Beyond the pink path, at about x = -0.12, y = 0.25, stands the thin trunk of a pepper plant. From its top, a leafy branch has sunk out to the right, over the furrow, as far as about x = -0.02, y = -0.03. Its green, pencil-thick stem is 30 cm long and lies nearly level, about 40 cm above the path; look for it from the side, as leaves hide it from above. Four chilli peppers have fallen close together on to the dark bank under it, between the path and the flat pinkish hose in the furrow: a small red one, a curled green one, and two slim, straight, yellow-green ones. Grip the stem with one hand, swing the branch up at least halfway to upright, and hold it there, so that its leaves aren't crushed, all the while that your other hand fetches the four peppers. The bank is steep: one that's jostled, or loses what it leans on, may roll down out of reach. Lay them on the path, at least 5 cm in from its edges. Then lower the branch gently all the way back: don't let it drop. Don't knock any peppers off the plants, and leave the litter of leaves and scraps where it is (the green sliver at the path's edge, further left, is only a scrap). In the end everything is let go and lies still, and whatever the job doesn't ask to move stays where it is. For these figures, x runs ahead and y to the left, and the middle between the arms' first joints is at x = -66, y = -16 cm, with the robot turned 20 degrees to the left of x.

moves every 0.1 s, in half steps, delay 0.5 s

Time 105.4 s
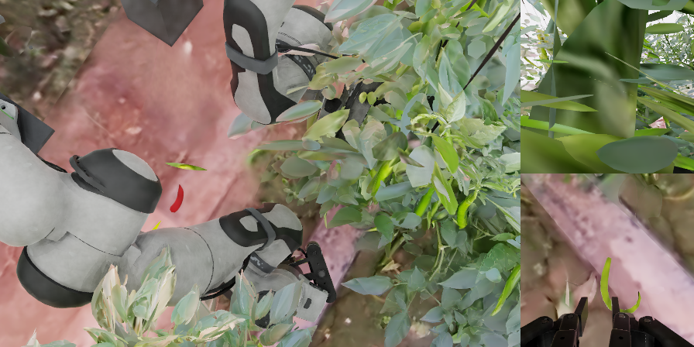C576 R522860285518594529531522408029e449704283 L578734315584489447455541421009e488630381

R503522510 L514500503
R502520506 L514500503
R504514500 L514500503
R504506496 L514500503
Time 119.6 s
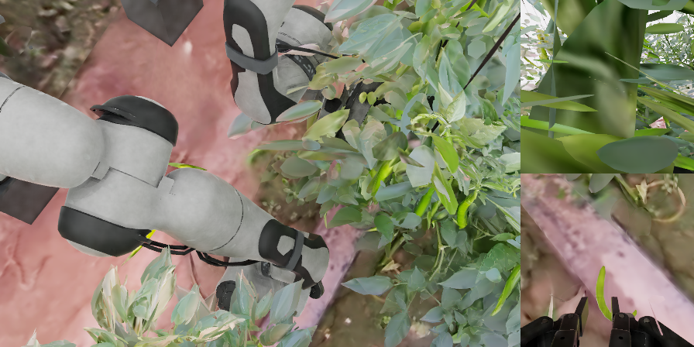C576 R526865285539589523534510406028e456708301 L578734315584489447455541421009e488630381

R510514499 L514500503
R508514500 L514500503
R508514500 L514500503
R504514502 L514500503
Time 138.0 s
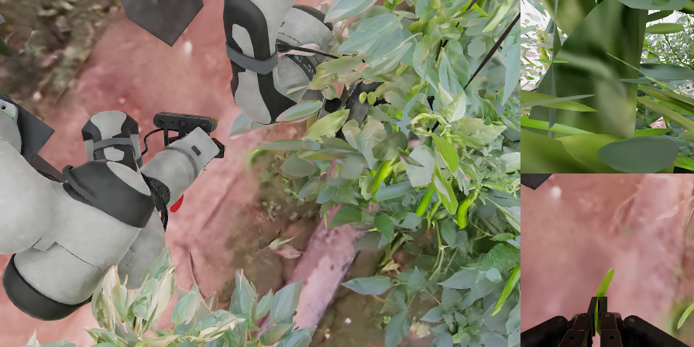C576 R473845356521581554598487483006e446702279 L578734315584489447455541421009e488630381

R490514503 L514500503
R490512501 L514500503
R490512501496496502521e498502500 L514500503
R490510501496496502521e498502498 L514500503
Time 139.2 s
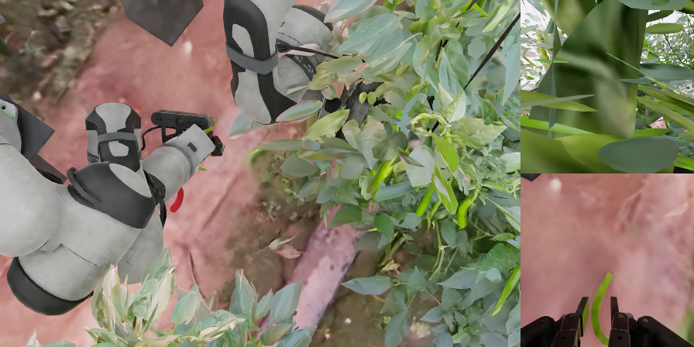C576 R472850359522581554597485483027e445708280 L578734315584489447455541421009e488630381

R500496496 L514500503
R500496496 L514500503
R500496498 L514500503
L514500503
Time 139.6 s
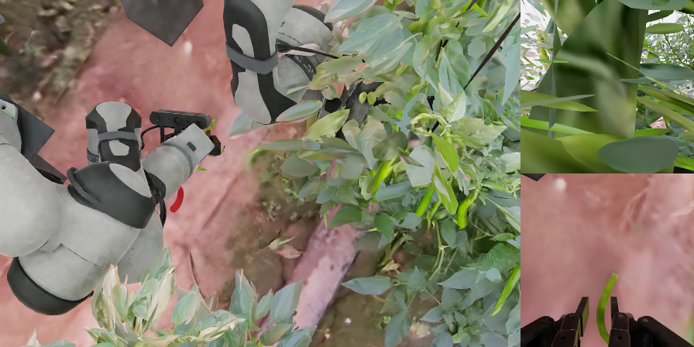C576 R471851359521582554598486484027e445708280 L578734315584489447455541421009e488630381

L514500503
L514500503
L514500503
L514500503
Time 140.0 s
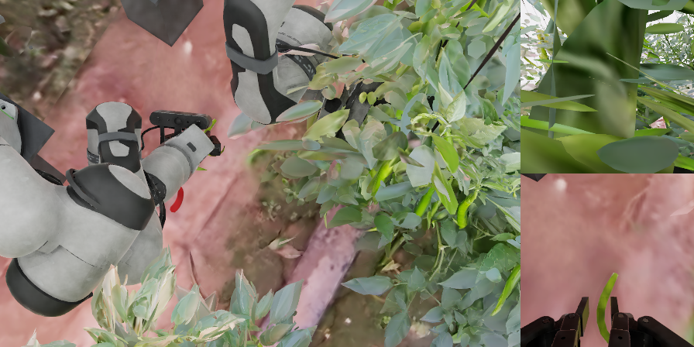C576 R471851359520582554598486484027e445708280 L578734315584489447455541421009e488630381

R500484498 L514500503
R500468496 L514500503
R491442476496500500500 L508504496508502500491
R484422457492502502500 L503508488516502495491
R465420416482502505500 L497516476527500487491
R447426379472502509500 L490524466537500480491
R436438359468502510500 L486532461541498476491
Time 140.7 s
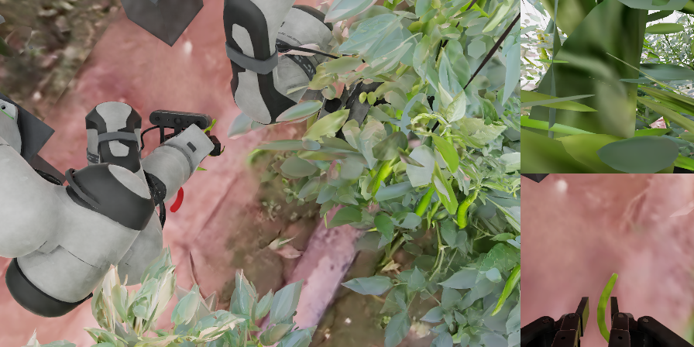C576 R471850359520582554598487484027e445706279 L578734315584489447455541421009e488630381

R436442355466502510500e513378511 L486536459543496472491
R447450377470502508500e507398512 L486540461545496472491e475540451
R458456398476500505500 L488542463544496470491e471544449
R470464424482500503500 L490544464544496470491
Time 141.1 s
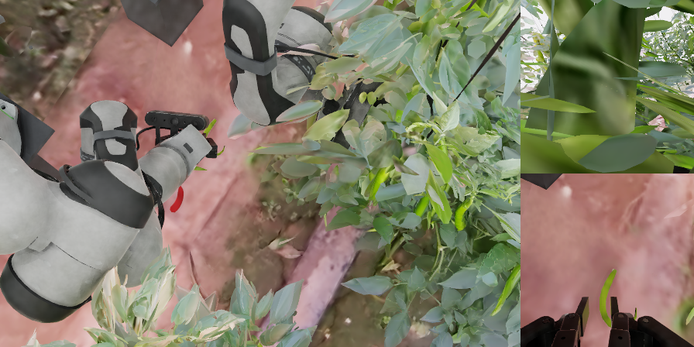C576 R468842353518584551598489484027e447696278 L577735313583490446456548424009e488631381

R479474439484500501500 L490548466544494470492
R488482455488500501500 L492548470544494470491
R494486464490500499500 L494550472544494470491
R498490472492498496500 L497550476542496470492e478556459
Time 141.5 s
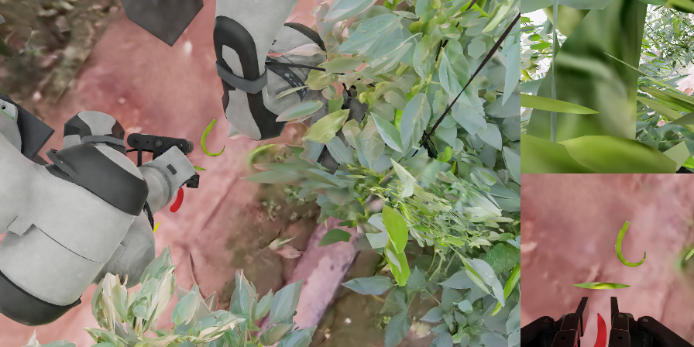C576 R458835333513592538598493484027e448680278 L574739308583490445464567435009e486635376

R501492474492498496500 L499552478542496470492e476558459
R505494480492500496500 L501548482539496472491
R507496484494500496500 L503544486537496474492
R511496487496500496500e500498500 L506536492529496480492
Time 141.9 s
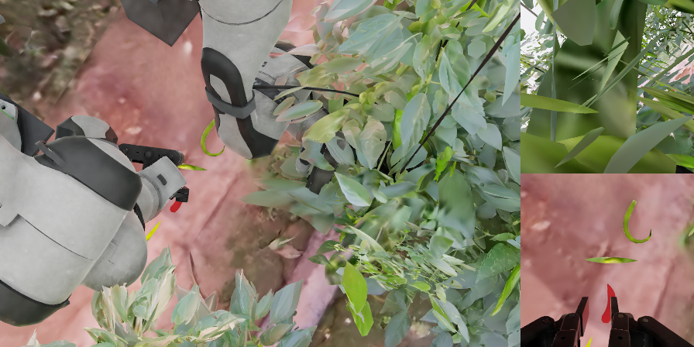C576 R454832324510594532599495484027e447674278 L571746303582490444477584451009e482641369

R511498489496500494500e498498498 L508528494523496485492
R512496491496500494500 L508518496517496487491
R514496495498500494500 L510514497516496491492
R514496497 L510510499512496493491
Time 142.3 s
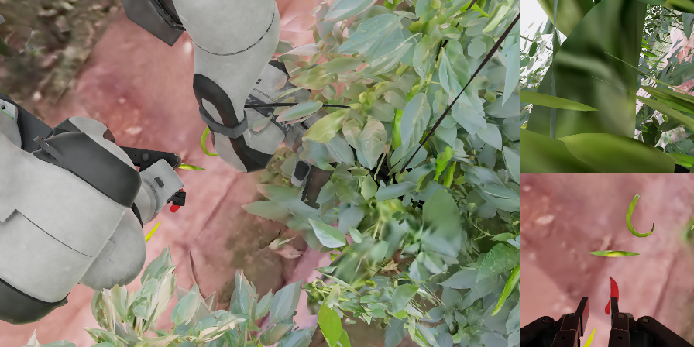C576 R452831322509595530599496484027e447672278 L570753300581489443490594468009e478649364

R510496497 L510506499510496493491e492510494
R508498498 L510504499508496496491e492508494
L510502499508496496491
Re491502488 L510504499506498498492
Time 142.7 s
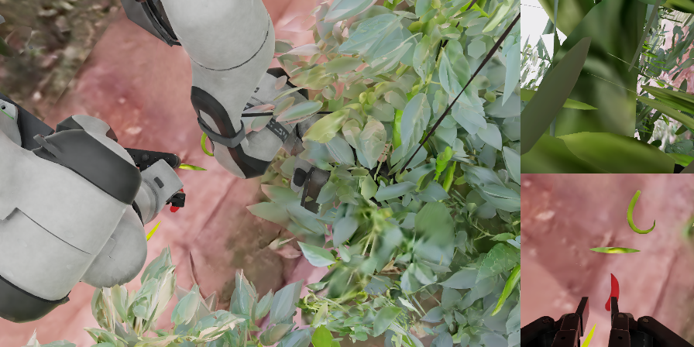C576 R452831321509595529599495485027e448671279 L569757298581489442497597478009e477653361

Re491502488 L510504499506498498492
L510504499506498498492
R496502502 L510504499506498498491
R496502502 L510504499506498498491
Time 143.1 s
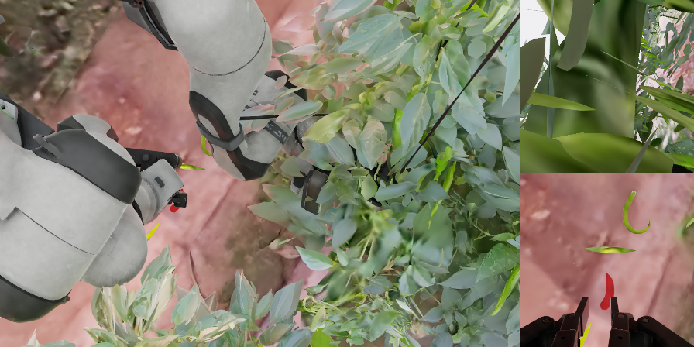C576 R454831321511595528599493485027e448671279 L569758298581489442500598480009e476655360

R498502502 L510504499506498498492
R498504502 L510504499506498498492
L510504499506498498492
L510504499506498498492
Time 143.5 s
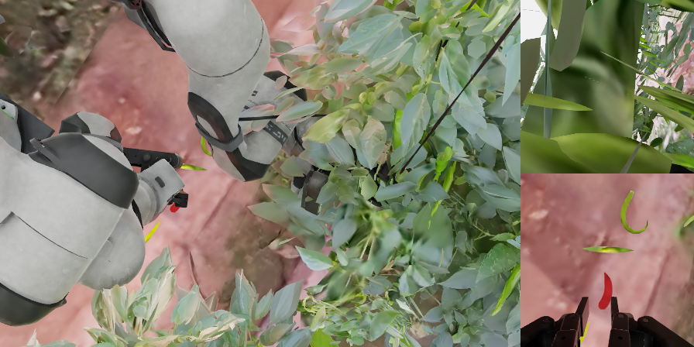C576 R454830321512595528599493485027e447671278 L569758298581489442500598481009e475655360

L510504499506498500492
L510504499506498500491
L510504499506498500492
L510504499506498500492
L510504499506498500492
L510504499506498500492
L510504499506498500492
L510504499506498500492
L506502502506498500523
L504502502506498500523
L498502506506498500523
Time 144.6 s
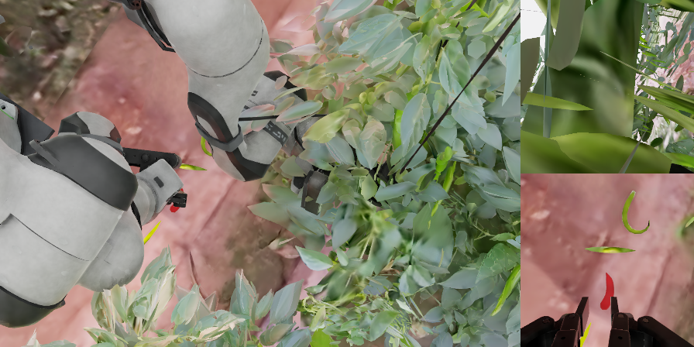C576 R454831321511595528599493485027e447671278 L569758298581489442500598481009e475655360

L489504513506498500514
L473508521506498500508
L462508530506498500500
L438508547506498500508
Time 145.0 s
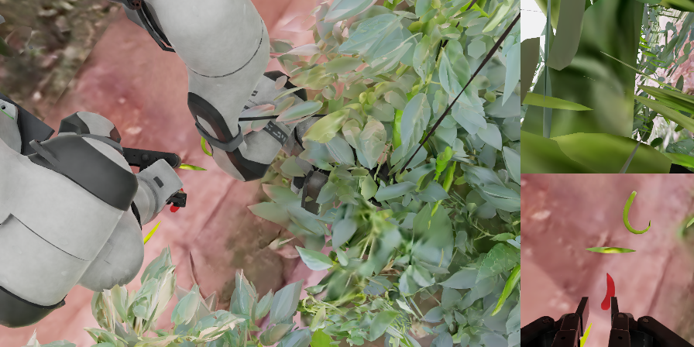C576 R453831321511595528599493485027e447672278 L569758298581489442500598481013e475655360

L421504560506498498506
L386496586
L357490606
L356482606
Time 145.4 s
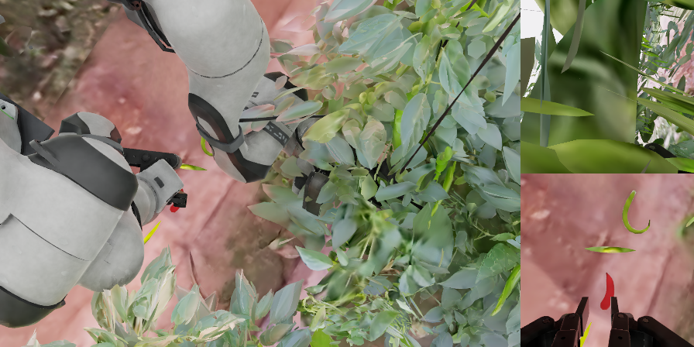C576 R454831321511595528599493485027e447672278 L569758298581489443500598481033e474655360

L363474600
L392468580
L417466567
L441466551
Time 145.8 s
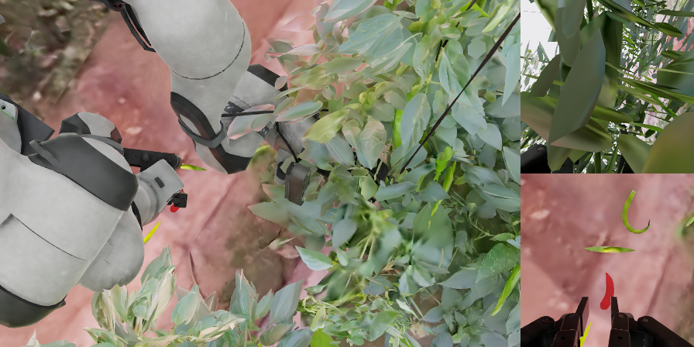C576 R454831321511595528599493485027e447672278 L560761305582489443501598483040e470655359

L454468543
L462470534
L466472530
L471474524
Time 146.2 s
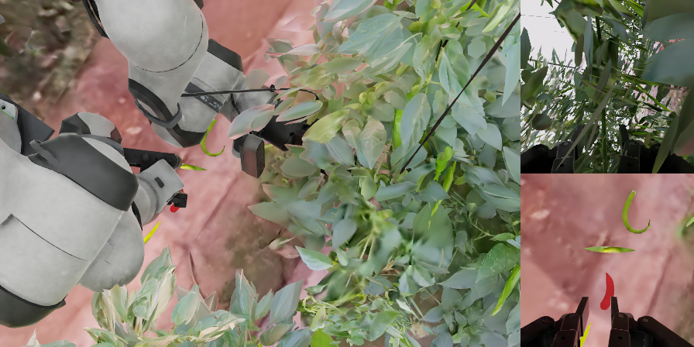C576 R454831321511595528599493485027e447672278 L542762316581489443501599483040e462653359

L475476519
L479476517
L479476515
L479476515
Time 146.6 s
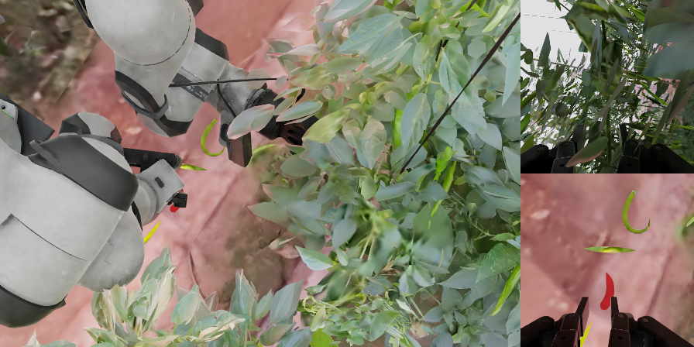C576 R454831321511595528599493485027e447672278 L538761321582489443501599483040e460651359

L479476515
L483480513
L489484511
L496490506
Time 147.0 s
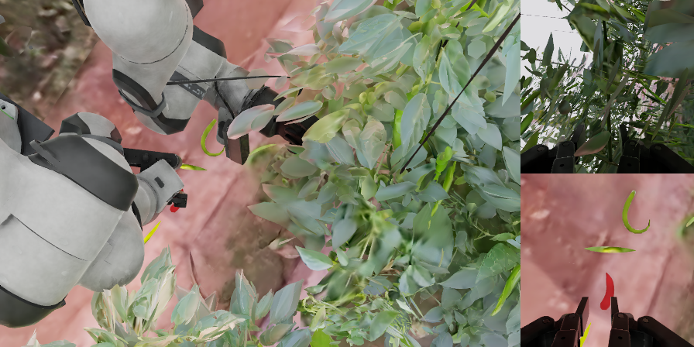C576 R454831321511595528599493485027e447672278 L537761322582489443501599483040e460650360

L502496502
L504502500
L506506498
L504506498
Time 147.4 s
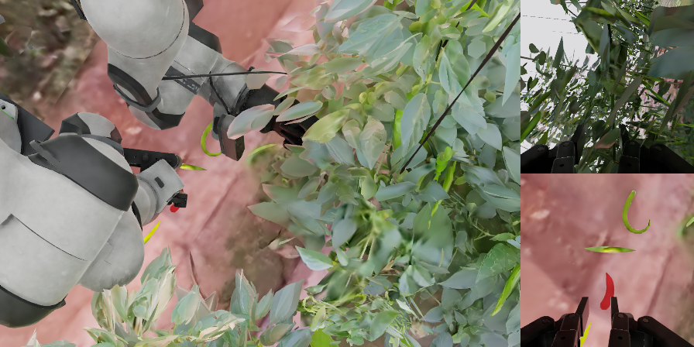C576 R454831321511595528599493485027e447672278 L534759323581489443501599483040e460648360

L502506496
L500506494
L500506494
L500506494
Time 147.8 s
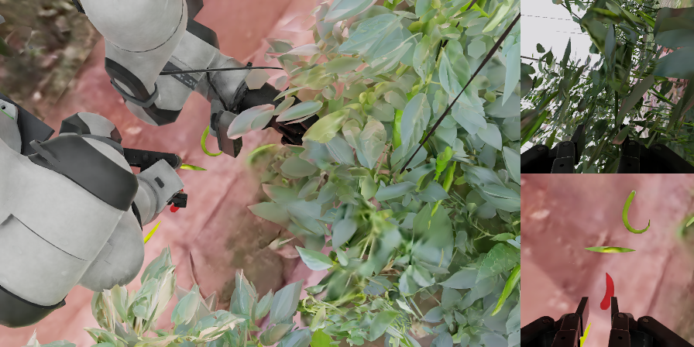C576 R454831321511595528599493485027e447672278 L534757324582489443501599483040e460646361

L502506496
L502506498
L502506500
L502506500
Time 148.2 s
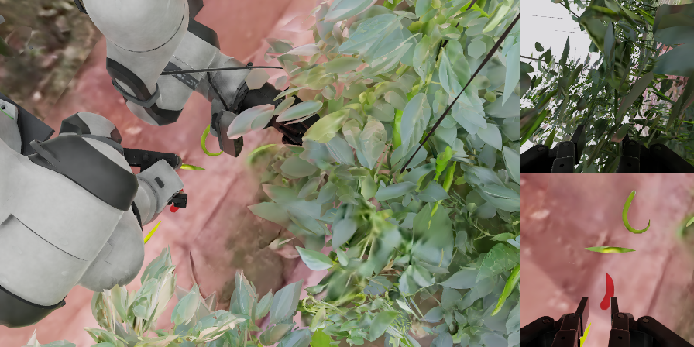C576 R454831321511595528599493485027e447672278 L534757324582489444501599484040e460646361

L502504500
hold
hold
hold
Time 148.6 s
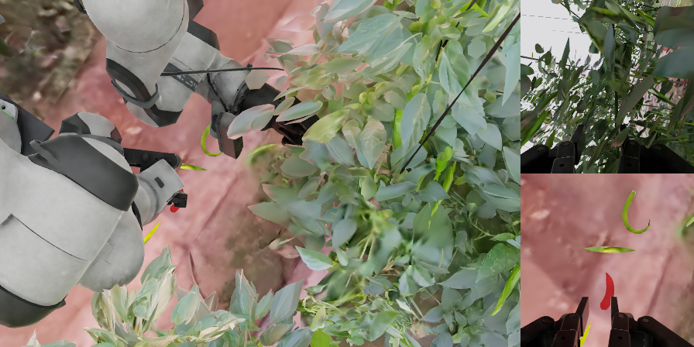C576 R454831321511595528599493485027e447672278 L534757323582489443501599483040e460647361

hold
hold
hold
hold
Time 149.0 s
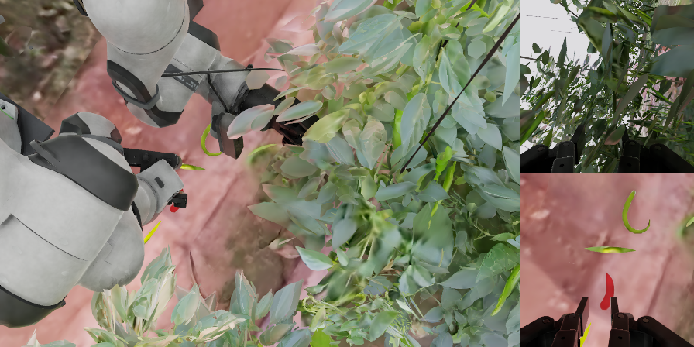C576 R454831321511595528599493485027e447672278 L534758323582489443502599484040e460647361

hold
hold
hold
hold
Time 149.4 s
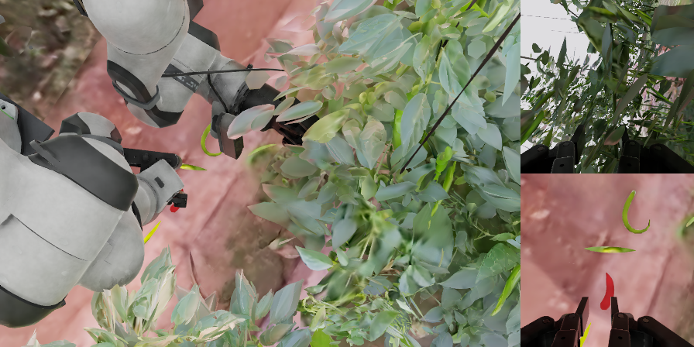C576 R454831321511595528599493485027e447672278 L534758323582489443502599484040e460647361

hold
hold
hold
hold
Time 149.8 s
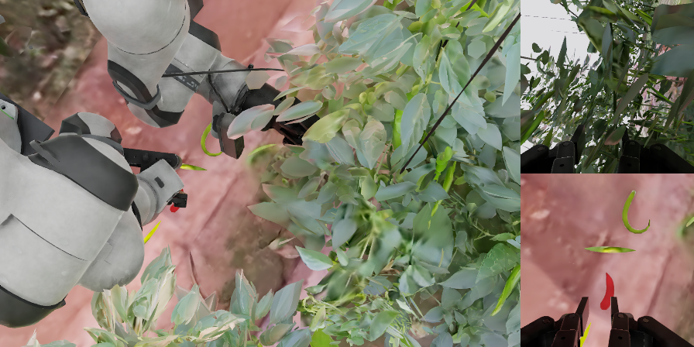C576 R454831321511595528599493485027e447672278 L534758323582489443502599484040e460647361

done
